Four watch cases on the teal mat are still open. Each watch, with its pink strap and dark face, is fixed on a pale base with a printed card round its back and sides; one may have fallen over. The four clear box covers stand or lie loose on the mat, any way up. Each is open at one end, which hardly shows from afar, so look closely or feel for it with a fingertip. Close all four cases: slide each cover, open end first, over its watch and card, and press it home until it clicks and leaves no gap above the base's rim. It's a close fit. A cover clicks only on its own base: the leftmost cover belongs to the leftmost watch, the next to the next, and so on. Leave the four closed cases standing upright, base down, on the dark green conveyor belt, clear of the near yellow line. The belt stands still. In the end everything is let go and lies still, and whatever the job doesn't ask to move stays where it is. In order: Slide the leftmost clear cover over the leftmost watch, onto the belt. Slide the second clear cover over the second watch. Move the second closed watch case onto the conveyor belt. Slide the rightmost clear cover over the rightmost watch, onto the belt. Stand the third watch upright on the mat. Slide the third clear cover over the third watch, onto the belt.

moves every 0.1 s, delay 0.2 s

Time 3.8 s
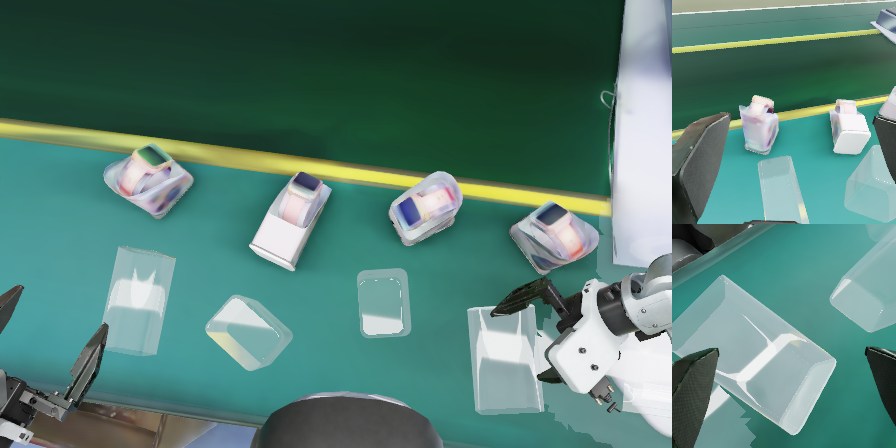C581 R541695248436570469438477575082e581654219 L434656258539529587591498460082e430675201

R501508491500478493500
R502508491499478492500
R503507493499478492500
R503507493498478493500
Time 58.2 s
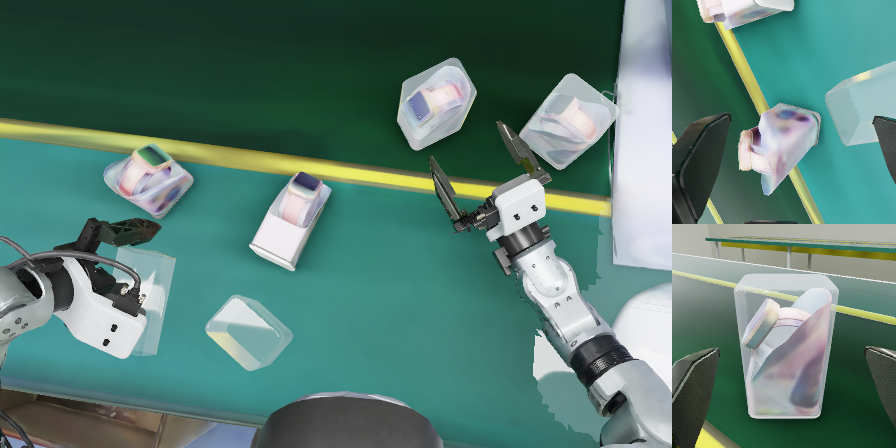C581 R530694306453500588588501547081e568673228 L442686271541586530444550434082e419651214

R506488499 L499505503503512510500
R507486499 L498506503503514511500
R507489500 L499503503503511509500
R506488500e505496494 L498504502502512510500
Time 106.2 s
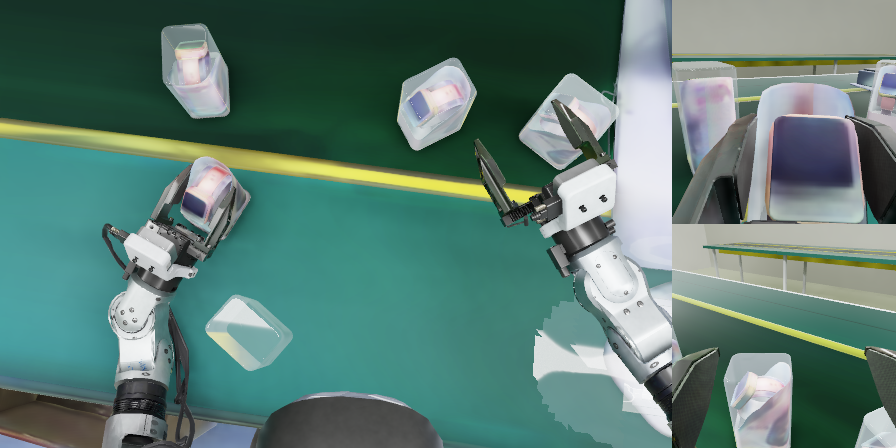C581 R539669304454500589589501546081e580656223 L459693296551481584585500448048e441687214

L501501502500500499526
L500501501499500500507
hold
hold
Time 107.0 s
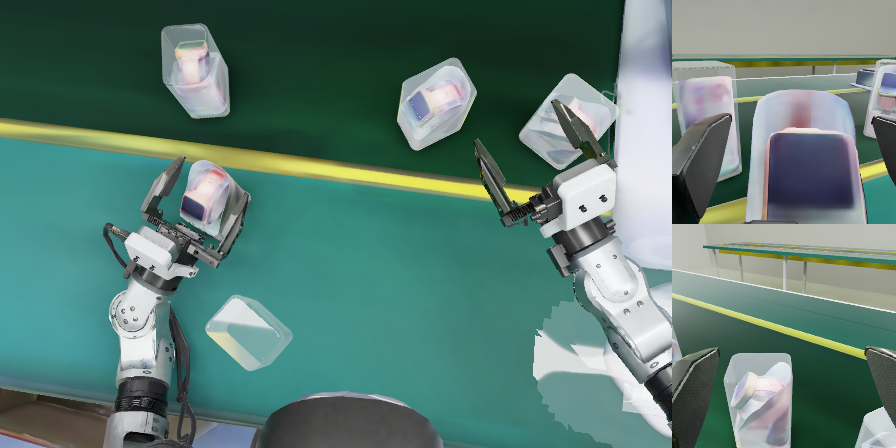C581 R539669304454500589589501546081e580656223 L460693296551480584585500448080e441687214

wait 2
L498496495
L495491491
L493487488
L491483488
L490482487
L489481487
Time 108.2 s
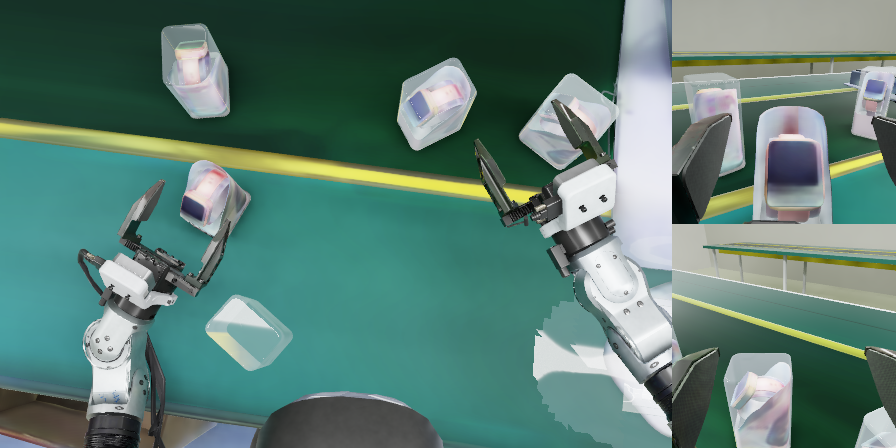C581 R539669304454500589589501546081e580656223 L455686287552483583585500447080e434681205

L478473486500498500500
L481479493
L482485498500498500500
L481488498499497500500
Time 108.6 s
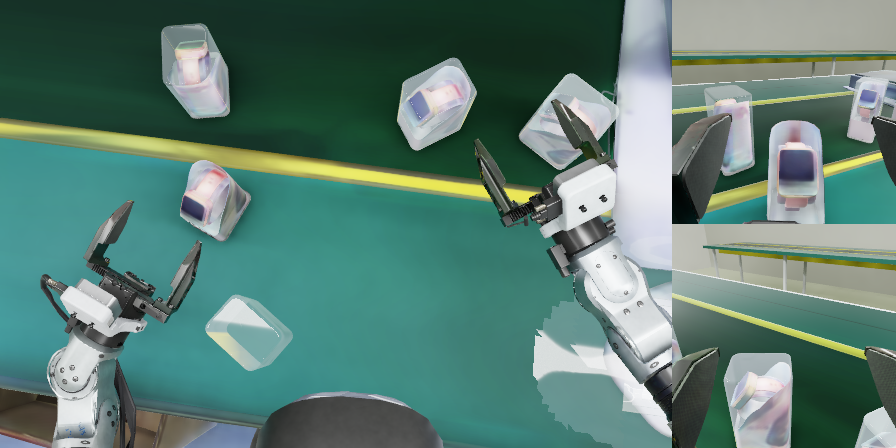C581 R539669304454500589589501546081e580656223 L449679281551484584585500448080e430673198

L481489498498497501500
L482489498
L483489498499498501500
L486491498
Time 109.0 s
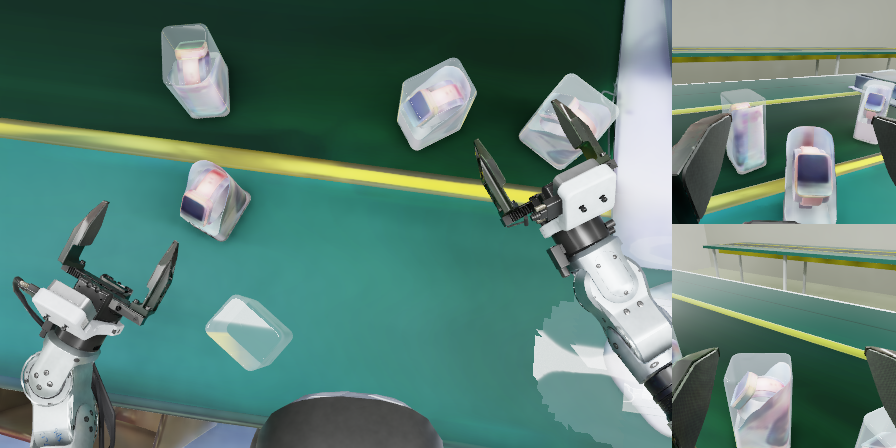C581 R539669304454500589589501546081e580656223 L444675280550486585586499449080e428670196

L486492498499498501500
L486492499
L486492499499498501500
L486493499499497501500
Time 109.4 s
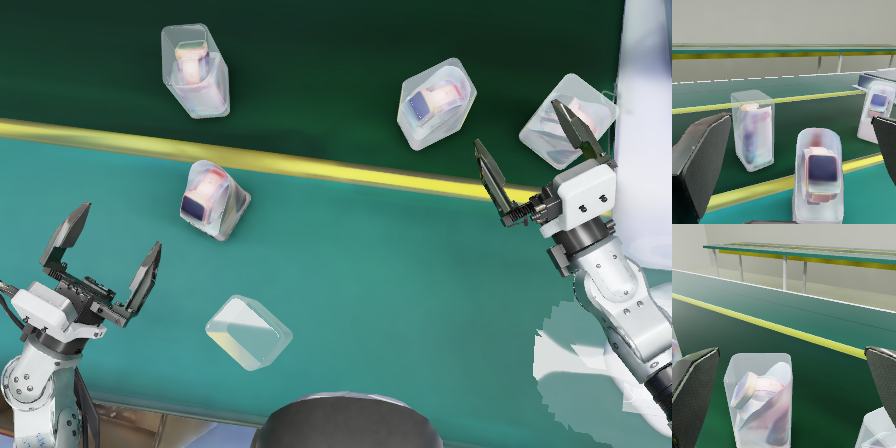C581 R539669304454500589589501546081e580656223 L441673279550488586587499450080e427667196

L487494499498497501500
L488493499
L489493499
L489494499
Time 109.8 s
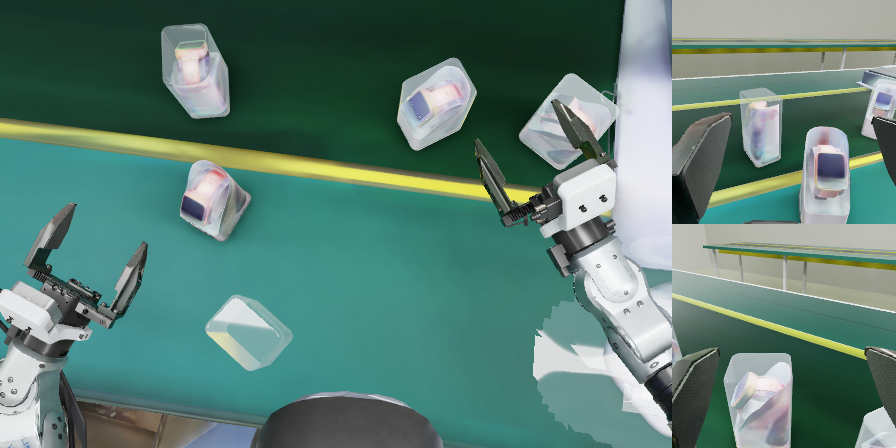C581 R539669304454500589589501546081e580656223 L437672279548491587587498451080e426664195

L489495499500498501500
L489496499
L490496499499498501500
L490496500
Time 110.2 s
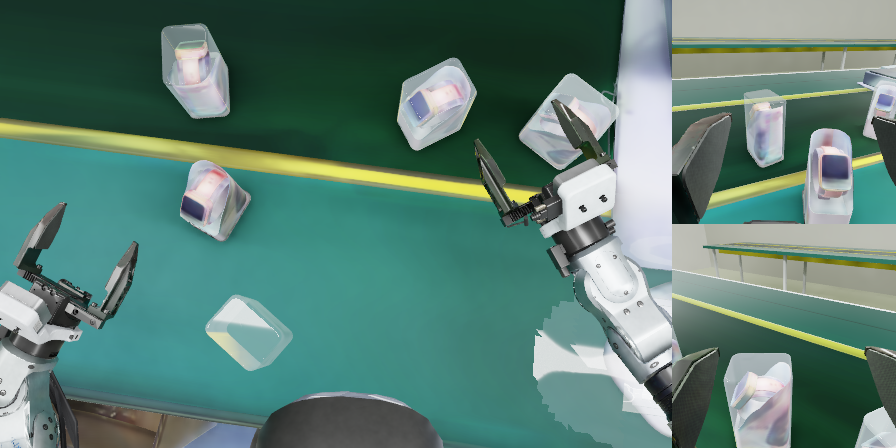C581 R539669304454500589589501546081e580656223 L436671279548491587587498451080e425663195

L491495499
L491495499
L490495499500498501500
L490495499
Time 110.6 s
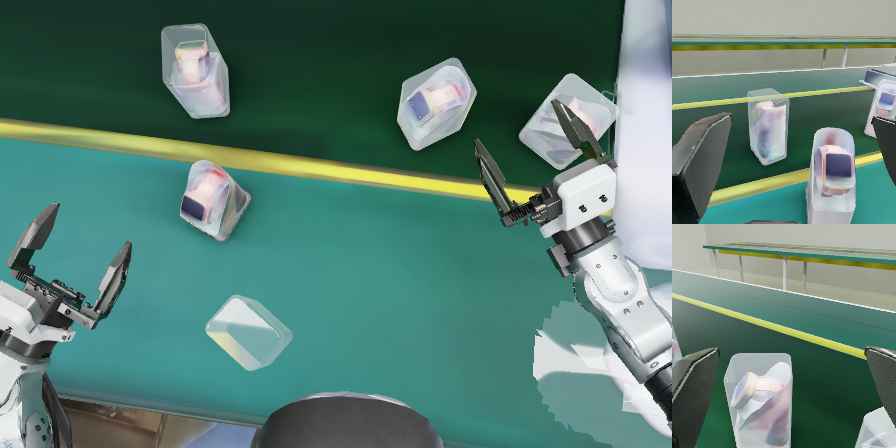C581 R539669304454500589589501546081e580656223 L434670279548492587587498452080e425662195

L490496499
L490495499500498501500
L490496500
L491495500499498501500
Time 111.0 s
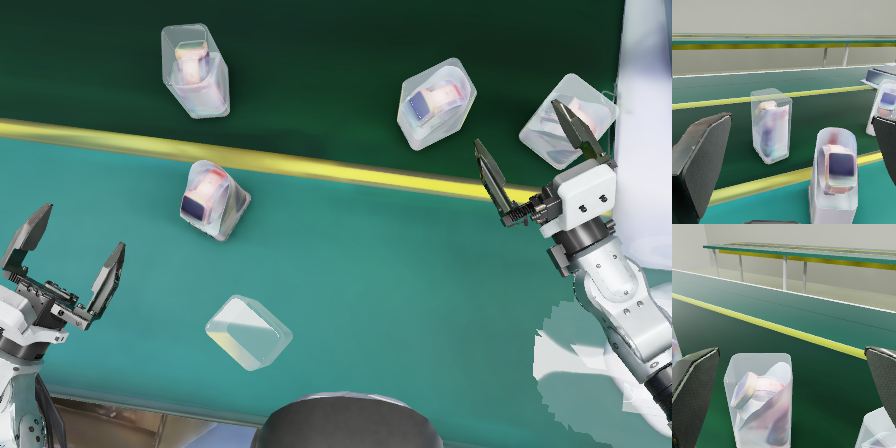C581 R539669304454500589589501546081e580656223 L433669279548493588588498452080e425661195

L492496499
L494496499
L495496500
L495497500
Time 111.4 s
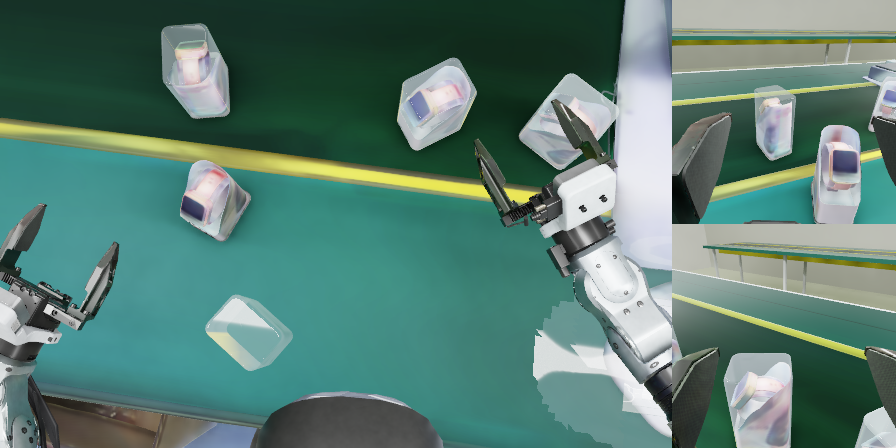C581 R539669304454500589589501546081e580656223 L431669279547495588588498452080e424660195

L495497500
L496498500
L497498500
L498499499
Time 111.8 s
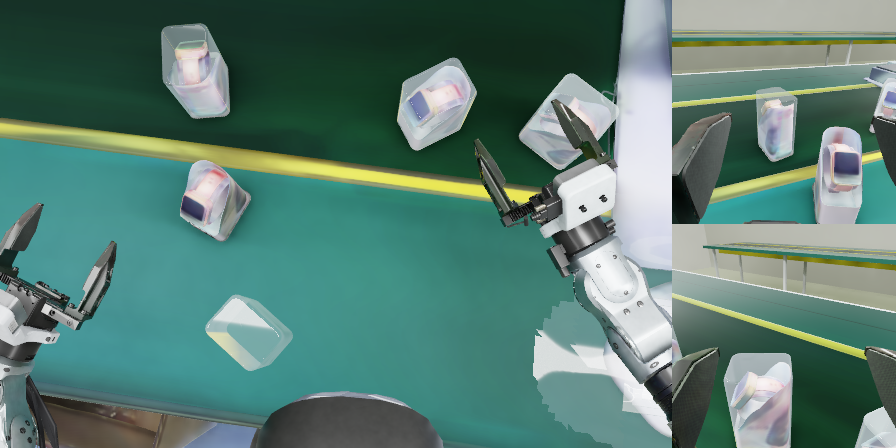C581 R539669304454500589589501546081e580656223 L431668279547495588588498453080e424660195

L499500499
hold
hold
R489502494500492498500
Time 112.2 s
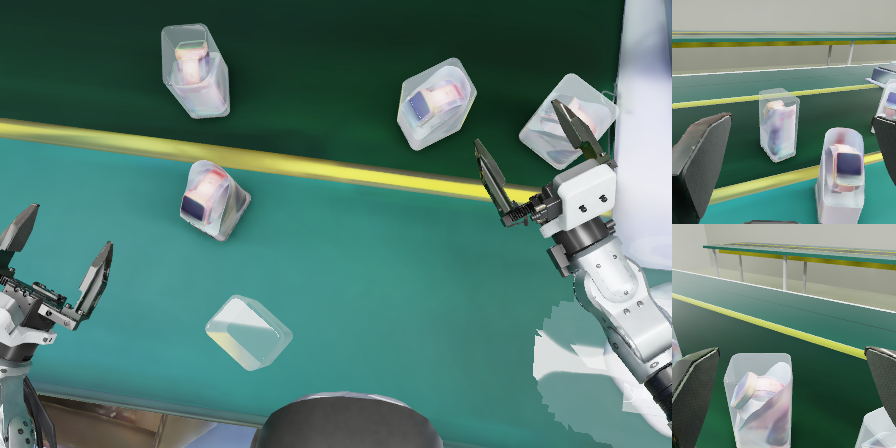C581 R539669304454500589589501546081e580656223 L430668279546494588589499454080e424660195

R478505487500484495500
R470507482500479493500
R469509481500478492500
R469509480500477492500
R469510480500477492500
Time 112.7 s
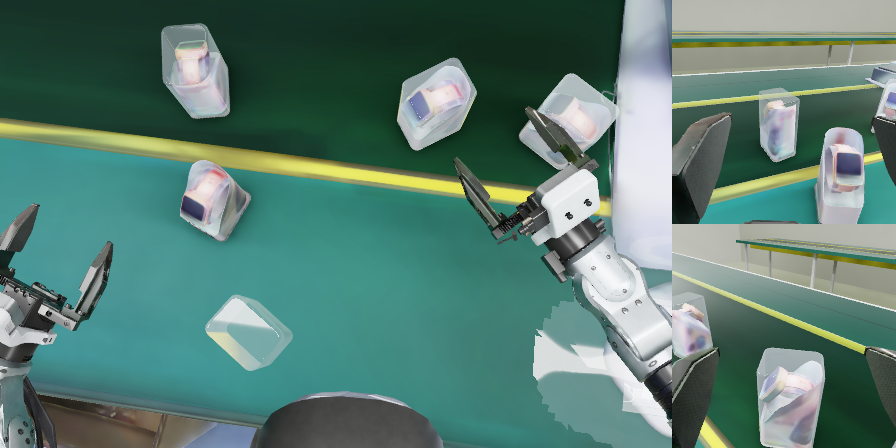C581 R531670300439502580579498561081e579656224 L430668279546494588589499454080e424660195

R469511479499477492500
R469511478499477492500
R470511478499477492500
R471511478499478492500
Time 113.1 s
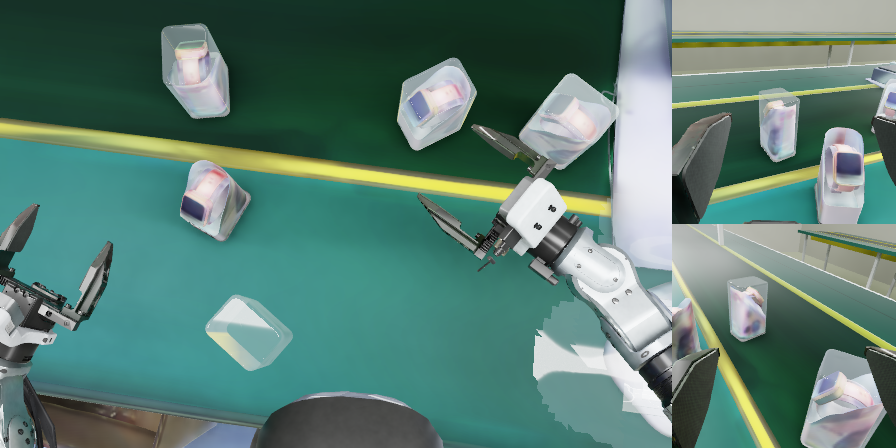C581 R520672294420508560559491580081e579656227 L430668279546494588589498454080e424660195

R471511478499478492500
R471511477499478492500
R472511477499477492500
R473511476498477492500e487509516
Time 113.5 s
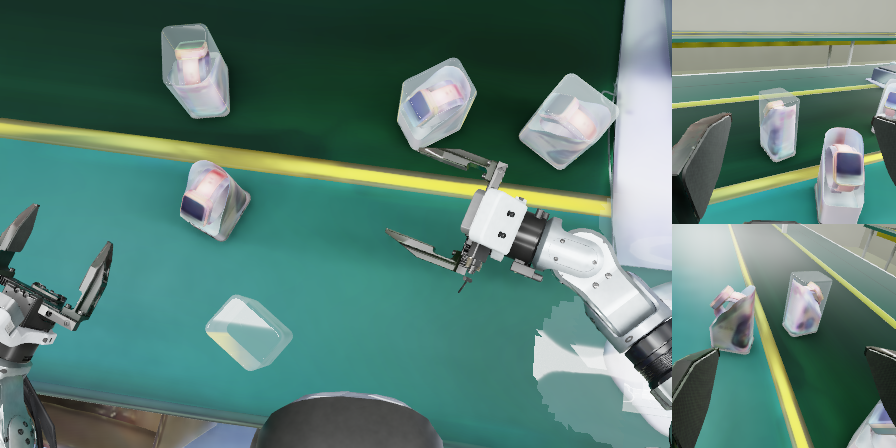C581 R509674287408515536535487593081e577657231 L430668279546494588589498454080e424660195

R473511476498478492500e485509517
R473510477499478492500
R473507479501478492500
R473511476499477491500
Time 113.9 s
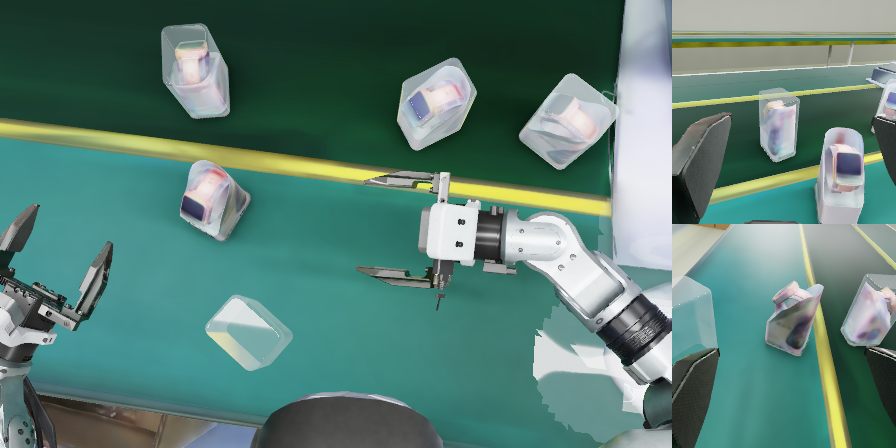C581 R498677279403523509506487599081e572659237 L430668279546494588589498454080e424660195

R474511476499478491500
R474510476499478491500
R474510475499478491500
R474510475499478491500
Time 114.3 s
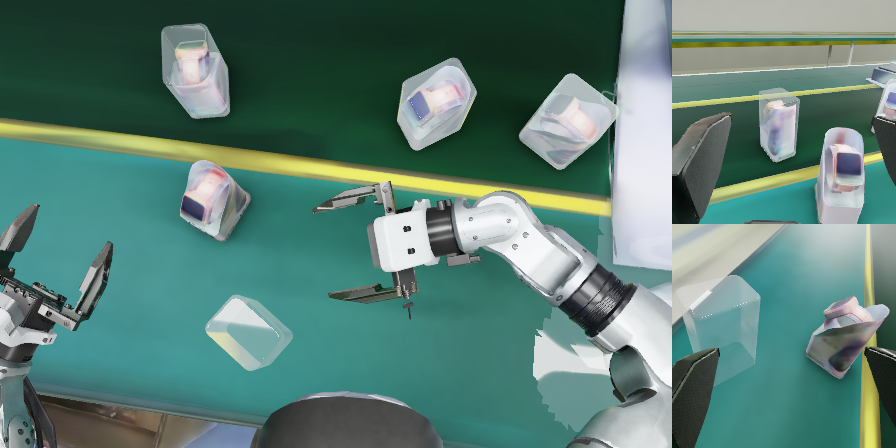C581 R488679271406531483478487597081e565660245 L430668279546494588589498454080e424660195

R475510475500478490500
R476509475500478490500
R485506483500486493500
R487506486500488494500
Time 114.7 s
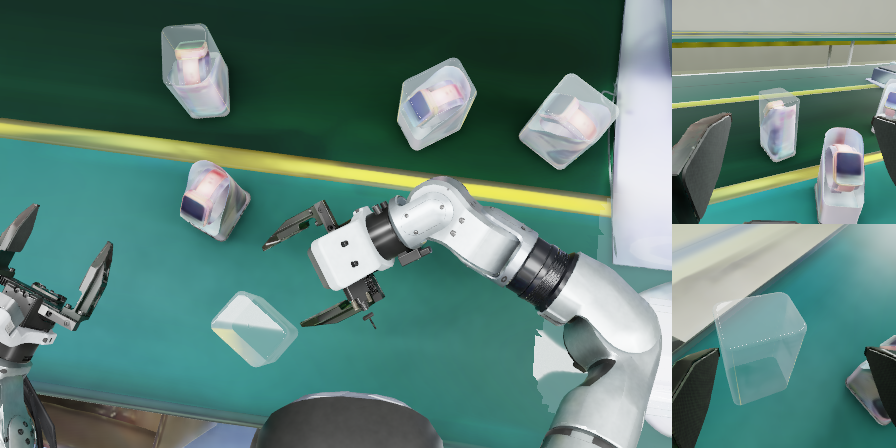C581 R478681262418539459452490587081e555660253 L430668279546494588589498454080e424660195

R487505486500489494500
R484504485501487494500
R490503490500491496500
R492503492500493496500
